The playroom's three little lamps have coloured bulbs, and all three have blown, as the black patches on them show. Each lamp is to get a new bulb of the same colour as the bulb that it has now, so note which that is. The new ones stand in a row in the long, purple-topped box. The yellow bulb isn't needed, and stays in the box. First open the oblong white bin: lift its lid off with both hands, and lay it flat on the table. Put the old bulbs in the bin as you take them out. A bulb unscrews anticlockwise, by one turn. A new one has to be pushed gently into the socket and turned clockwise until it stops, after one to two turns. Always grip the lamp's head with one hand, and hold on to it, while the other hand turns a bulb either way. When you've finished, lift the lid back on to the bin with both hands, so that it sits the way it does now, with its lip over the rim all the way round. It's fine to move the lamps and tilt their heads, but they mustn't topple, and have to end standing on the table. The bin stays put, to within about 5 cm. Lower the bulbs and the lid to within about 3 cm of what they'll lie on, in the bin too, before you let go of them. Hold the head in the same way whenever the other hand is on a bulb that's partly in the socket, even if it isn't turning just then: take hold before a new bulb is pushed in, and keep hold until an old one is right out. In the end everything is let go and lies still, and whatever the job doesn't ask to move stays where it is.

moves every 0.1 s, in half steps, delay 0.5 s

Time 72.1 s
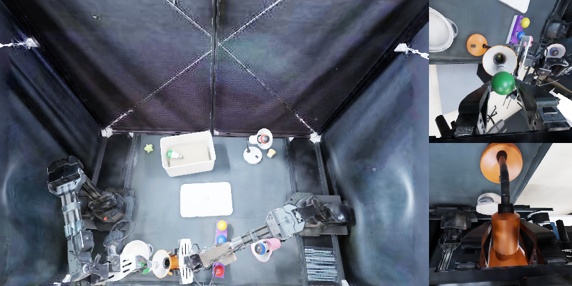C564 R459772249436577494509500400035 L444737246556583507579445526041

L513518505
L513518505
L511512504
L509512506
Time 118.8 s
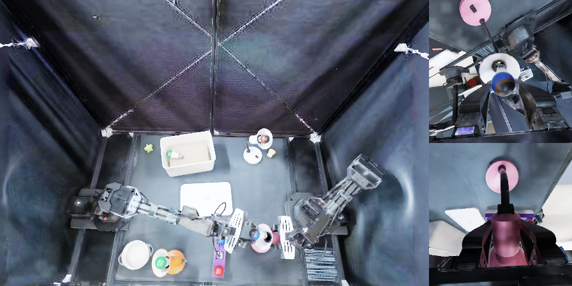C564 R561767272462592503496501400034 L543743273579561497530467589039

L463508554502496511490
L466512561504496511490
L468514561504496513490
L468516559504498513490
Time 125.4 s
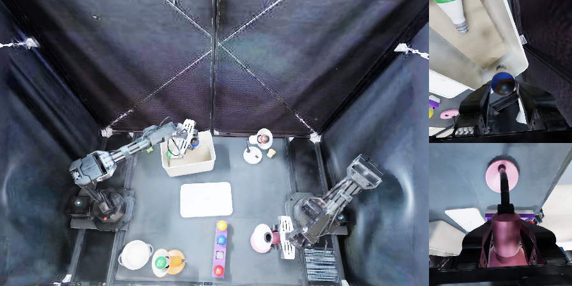C564 R561767272462592503496502400034 L482757376532592521529469590039

L495532495
L495528495
L493526495
L493524495
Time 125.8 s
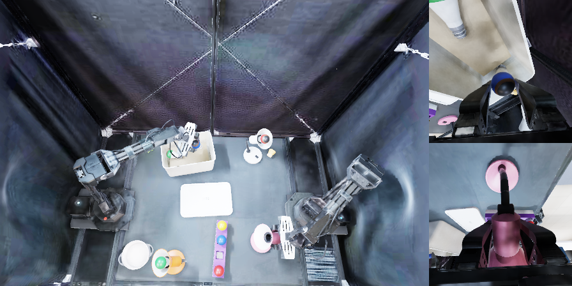C564 R561767272462592503496502400034 L483766377532592521529469591039

L493524495
L495524495
L493518495
L493512495
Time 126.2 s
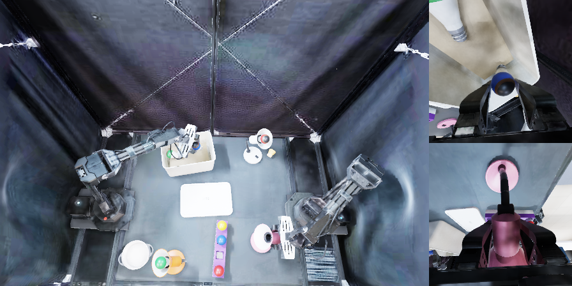C564 R561767272462592503496502400034 L483770377532592521529469591039

L493508495
L495506495
L495506495
L495506495
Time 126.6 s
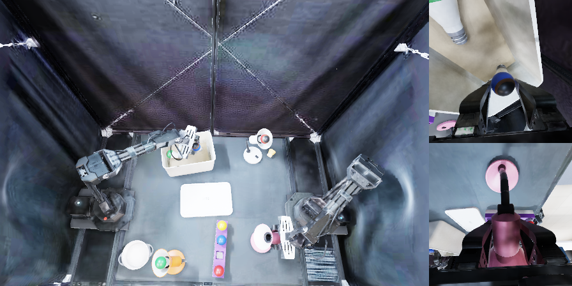C564 R561767272462592503496502400034 L483772377532592521529469591039

L496504497
L498500498
hold
hold
hold
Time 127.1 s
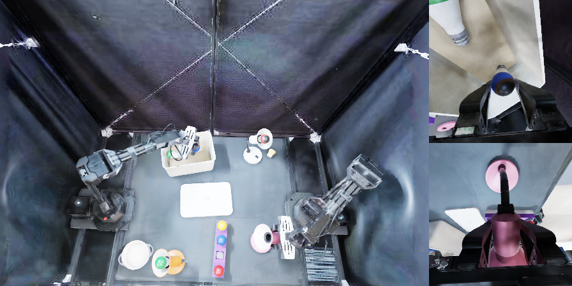C564 R561767272462592503496502400034 L482773377532592521529469591039

hold
L500498500502498500514
L500498500502498500514
L502496500500500500511
L502496498
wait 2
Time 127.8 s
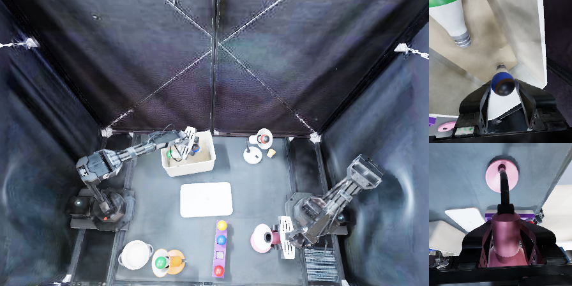C564 R561767272462592503496502400034 L482774376531593521529470591040

L502496500
L504484501
L504472501
L504448499
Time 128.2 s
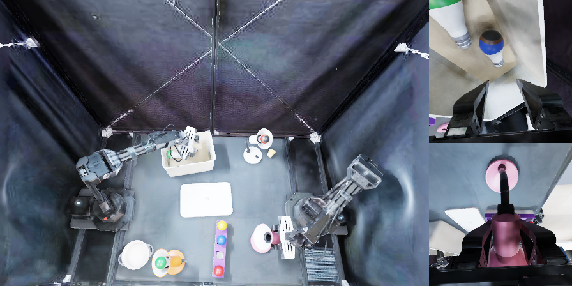C564 R561767272462592503496502400034 L482774377531593521529470591051

L505428495502504500500
L507422483503512505500
L510426467505520507500
L513448452504522509500
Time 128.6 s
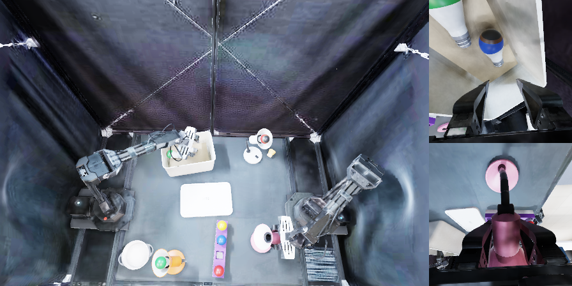C564 R561767272462592503496502400034 L482773377531593521529470591051

L517468442504522509500
L518484438504522509500
L520492437502522509500
L518498436502522509500
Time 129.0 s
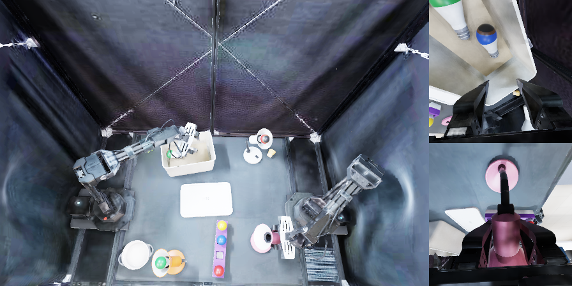C564 R561767272462592503496502400034 L482763375529593520533470590051

L518500438503520507500
L518504438505522507500
L518506436502522509500
L516508438502522509500
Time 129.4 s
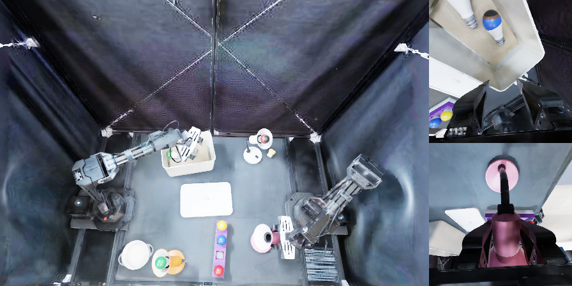C564 R561767272462592503496502400034 L485758365526595518546471584051

L516512438502522511500
L516514438502520511505
L518514436502520511505
L520516439502522511500
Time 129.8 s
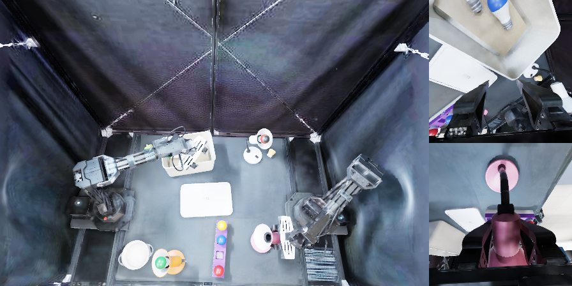C564 R561767272462592503496502400034 L489758354525596516558472577051

L520516439500522510500
L518516438500522510500
L518516438500522508500
L518516438500522508500
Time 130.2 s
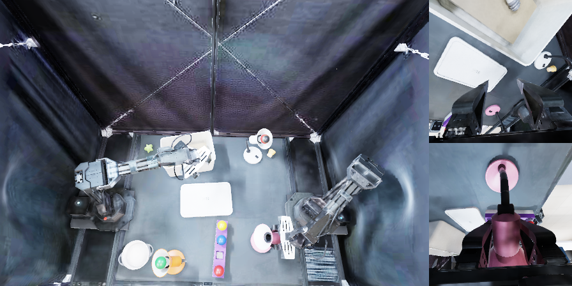C564 R561767272462592503496502400034 L491759343522597514568475569055

L520516437500522508500
L520516437500522510500
L518514436500522510500
L517514436500522508500
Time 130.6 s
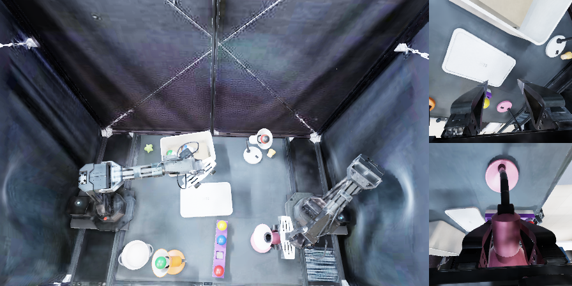C564 R561767272462592503496502400034 L494761332518598512578478559056

L518514436500520508500
L519516434498522508500
L518514436498522508500
L518514438498522508500
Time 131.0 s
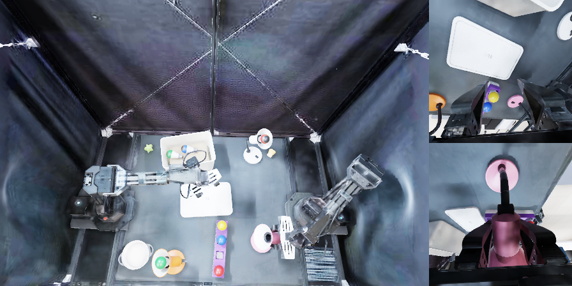C564 R561767272462592503496502400034 L498763321515598509586482548056

L518514436498520508500
L518514436498520508505
L519514434498522508505
L517514434498522508500
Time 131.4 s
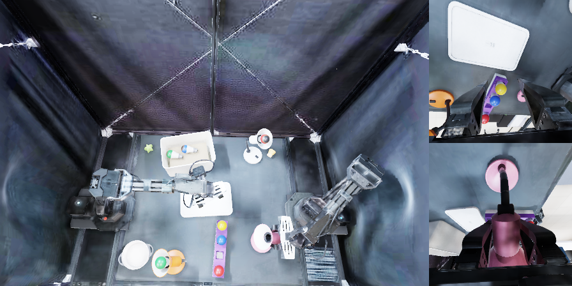C564 R561767272462592503496502400034 L501765310512599507592486536056

L517514434498522508500
L519512434499522506500
L517512436499522506500
L516510438497520506500
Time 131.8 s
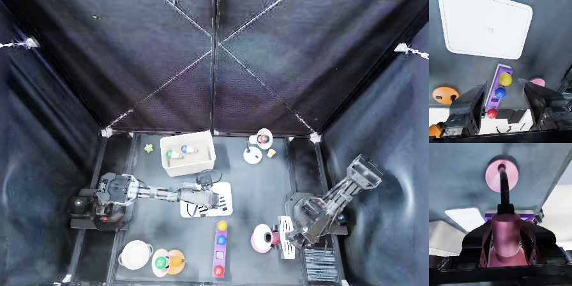C564 R561767272462592503496502400034 L504767299509599505597490524059

L515508442497518506500
L510506457499514506500
L509508465499512504500
L508506469499510504500
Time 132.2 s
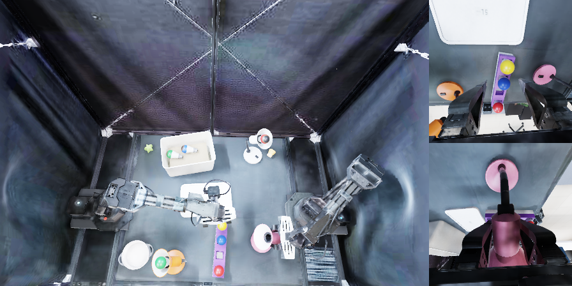C564 R561767272462592503496502400034 L507769288506600503599494511060

L508504471500510502500
L505504476500508502500
L504502478498506502500
L503502486
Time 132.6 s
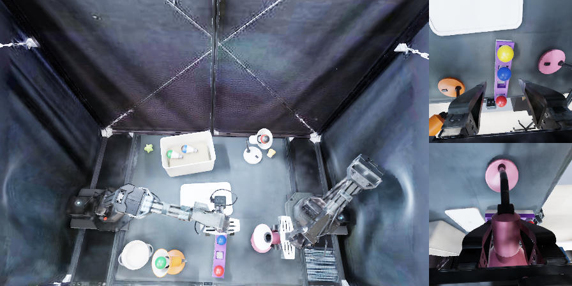C564 R561767272462592503496502400034 L510770279503600501600497500060

L503502486500504502500
L503502484500506502500
L503504482500506502500
L503502484
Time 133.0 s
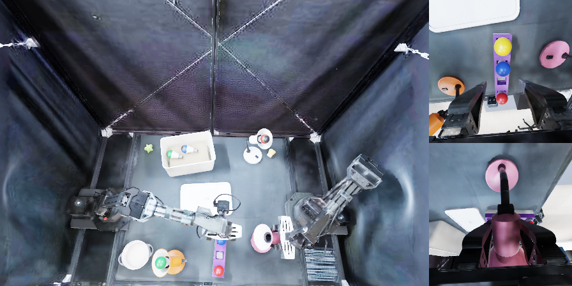C564 R561767272462592503496502400034 L511771274502600500600498495060

L500500490
L499498496
hold
hold
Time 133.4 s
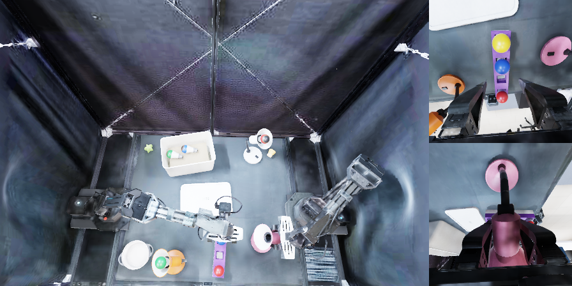C564 R561767272462592503496502400034 L512771272501600500600499493060

hold
hold
hold
hold
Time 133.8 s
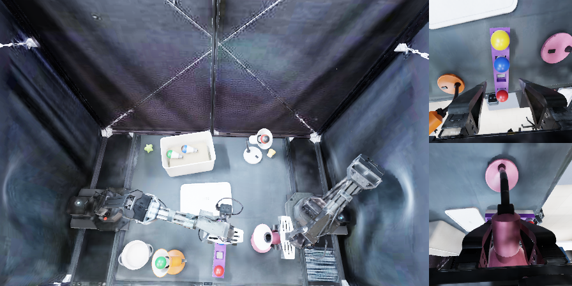C564 R561767272462592503496501400034 L512771271500600500600500492060

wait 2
L502510500
L502520500
L502542500
L500560502500502502500
L500564502
L497560504
L497546506
L497538506
L495534503
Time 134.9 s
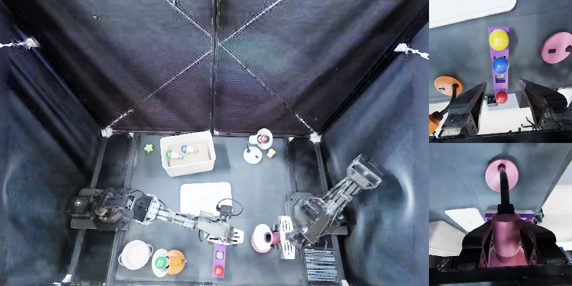C564 R561767272462592503496501400034 L512775271501600499600499491060

L495532503
L495528503
L493524503
L493524503
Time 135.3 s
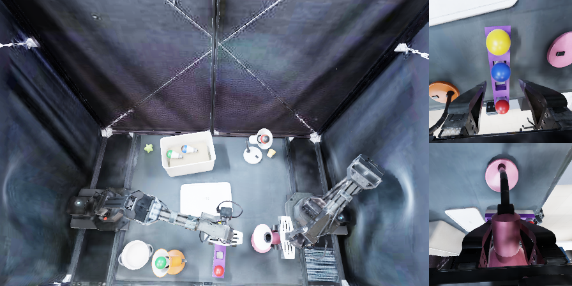C564 R561767272462592503496501400034 L513783270501600499600499491060

L495526505
L495524505
L493518503
L493512503
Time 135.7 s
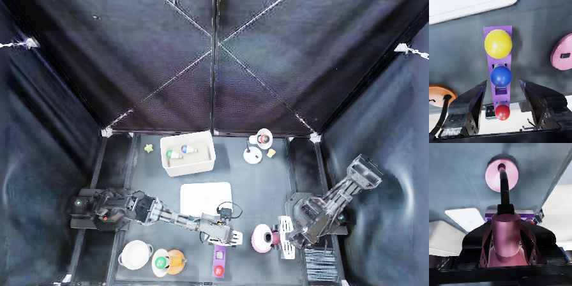C564 R561767272462592503496501400034 L513787270501600499600499491060

L495510505
L495510505
L493508503
L495506505
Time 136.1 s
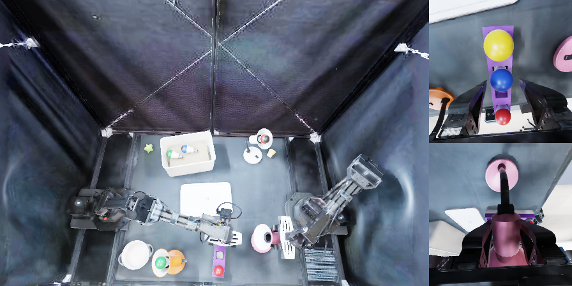C564 R561767272462592503496501400034 L513790270501600499600499491060

L495504503
L498504502
hold
hold
hold
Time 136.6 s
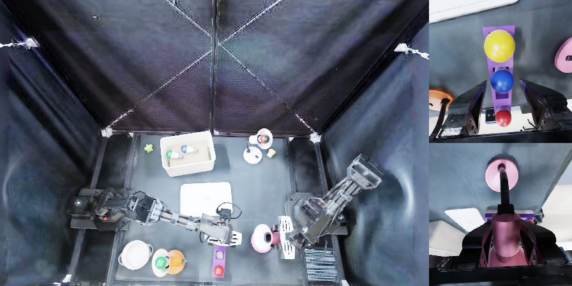C564 R561767272462592503496501400034 L513791270501600499600499491060

L502500502502500500460
L500498500500500500460
L502500500500500500460
L502498500500500498462
L502498500500500498462
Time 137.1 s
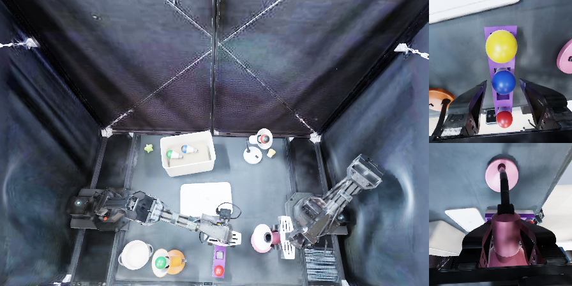C564 R561767272462592503496501400034 L512791271500600499600500491060

L502498500500500500462
L502488500
L500478500
L502458498
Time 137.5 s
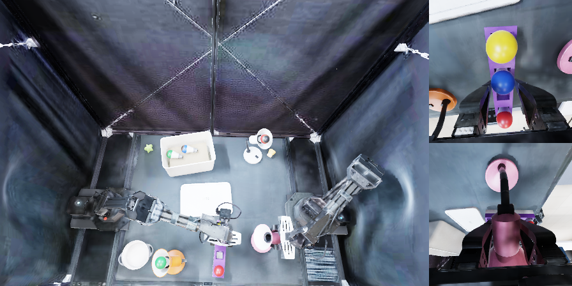C564 R561767272462592503496501400034 L512791271500600499600500491040

L504440499
L504426499499498496490
L504418499499496494490
L506414499499488484490
L509414498498480477490
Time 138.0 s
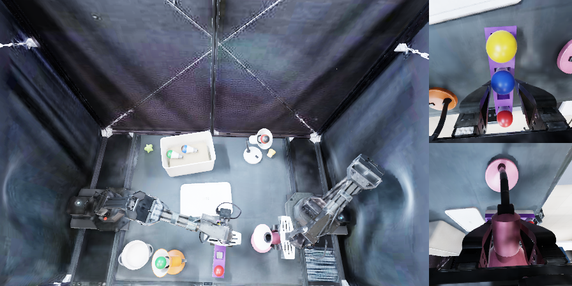C564 R561767272462592503496501400034 L512790271499600500600501491040

L511418498496472471490
L509426498494468470490
L511430496492466468490
L515432497492466468490
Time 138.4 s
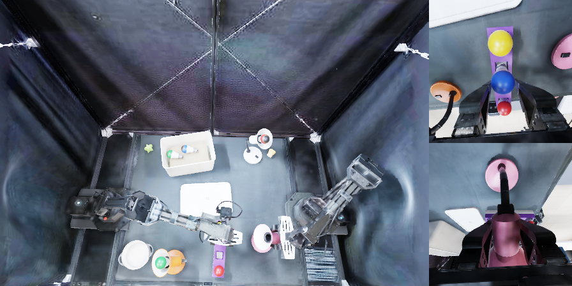C564 R561767272462592503496502400034 L512782271499600500600501492040

L517434495490468467490
L519436496490470467490
L521436496488470467490
L523438496486470469490
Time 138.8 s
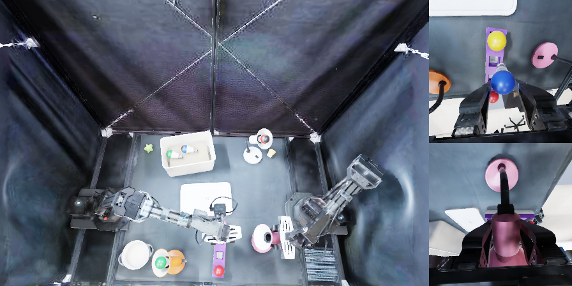C564 R561767272462592503496502400034 L514770272514599499598486510040

L525436497484470468490
L525438497482470468490
L527440497480472468490
L527440497480472468490
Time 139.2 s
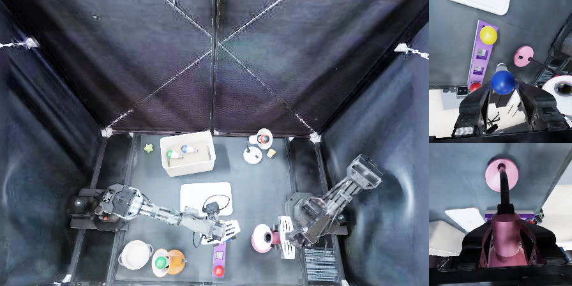C564 R561767272462592503496502400034 L517761272532595499590470532040

L527440497479474470490
L529442497477474469490
L531444496476476469490
L533446496476476469490
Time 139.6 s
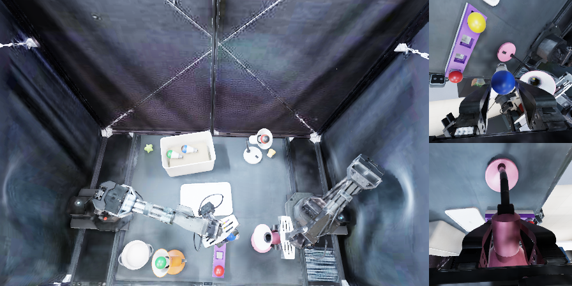C564 R561767272462592503496502400034 L522752272549587498575460553040

L538456495475480471490
L540466495477482471490
L540486495482486478490
L537506497489492486490
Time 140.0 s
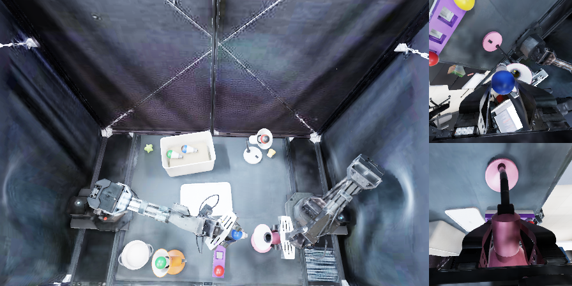C564 R561767272462592503496502400034 L528744273564577497556457571040

L527516495493496493490
L525516497
L523514498
L522510500
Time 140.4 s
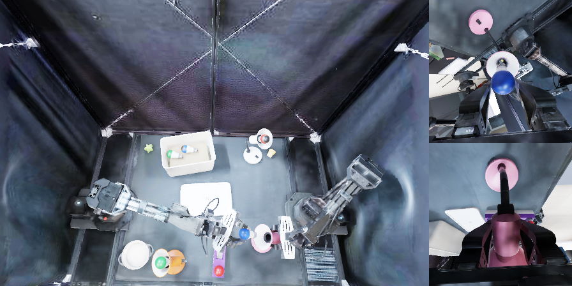C564 R561767272462592503496502400034 L534738272576565496538460584040

L522504502
L520500502
L518500501
L518502500496498497490
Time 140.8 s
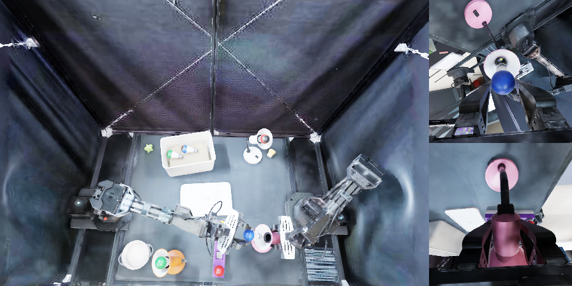C564 R561767272462592503496501400034 L538741271579562496535462586040

L518502500
L514496501
L509492504
L506492501
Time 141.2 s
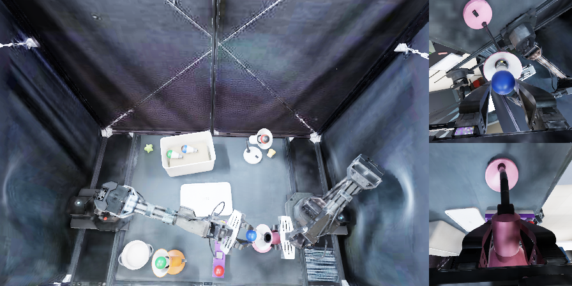C564 R561767272462592503496501400034 L541743271579562496534462586040

L506492501
L506492501
L506492501
L506494503
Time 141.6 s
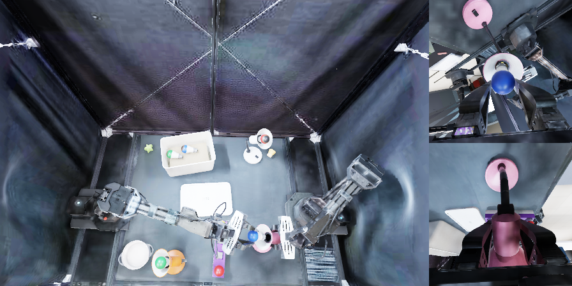C564 R561767272462592503496501400034 L543745271578562496534462586040

L504496501
hold
hold
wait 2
L500502498501498506490
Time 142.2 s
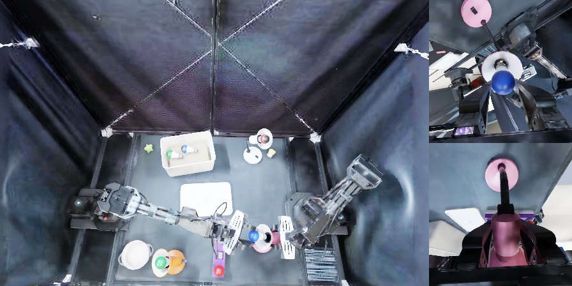C564 R561767272462592503496501400034 L543744271579561496534463586040

L502502498502494513490
L504502499504492519490
L505504497504492523490
L504504491503496517490
L506506489504498511490
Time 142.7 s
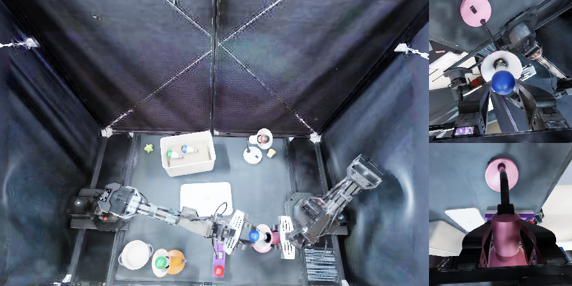C564 R561767272462592503496501400034 L543743271579561496533463587040

L508508489
L509510487
L510510490
L511514494502504500490
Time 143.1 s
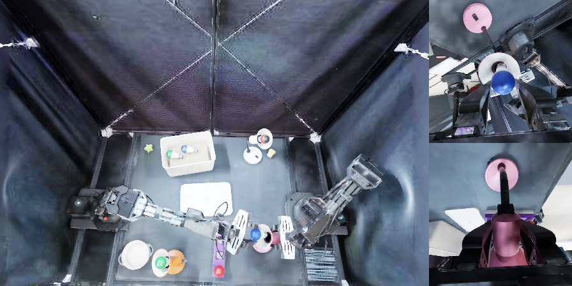C564 R561767272462592503496501400034 L545744272572569501532466588040

L513518498501504496490
L514516501500504492490
L510518502501502494490
L506516501500502492490
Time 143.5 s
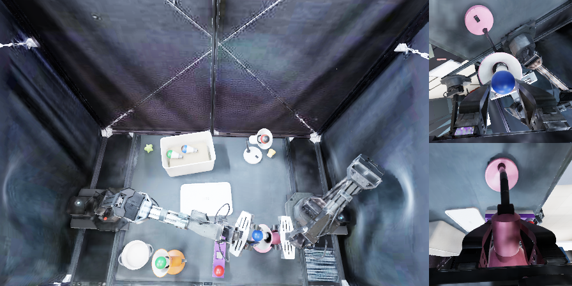C564 R561767272462592503496501400034 L547745271570571502532466589040

L508516502500502490490
L507514503500504490490
L506512503500504490490
R496500501 L507512503498502489490
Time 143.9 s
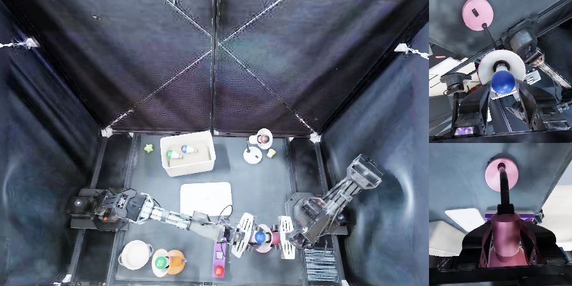C564 R561767272462592503496502400034 L550746270573568500532465588040

R495500503 L506510503500502492490
R493500505 L503510505
R491500504 L503510507
R491500504 L500512508
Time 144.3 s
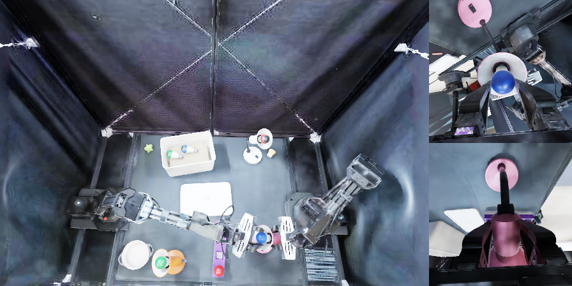C564 R561767271462592503497501400034 L551748270577564498532464588040

R493500505 L500510508
R493500505 L500512508
R493500505 L500510508
R491500504 L500510508
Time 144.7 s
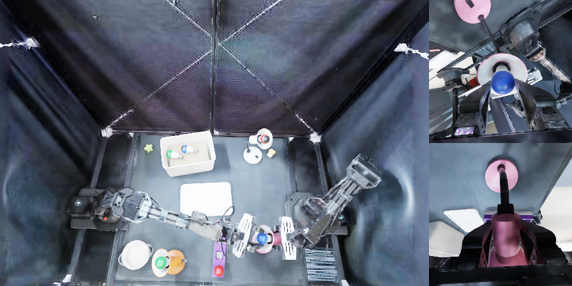C564 R562767271462593502497501400034 L552748269580560497531464588040

R491500504 L500510508
R493500505 L500510508
R491500504 L500510508
R491500504 L500510508
R493500505 L500510508
R491500504 L500510508539528499490
R493500505 L500510508578556499490
R493500505 L500510510598570499490
R493500505 L502510511600572499490
R493500505 L504508513602574498490
R493500505 L506506513602574498490
R493500505 L505504515600574497490
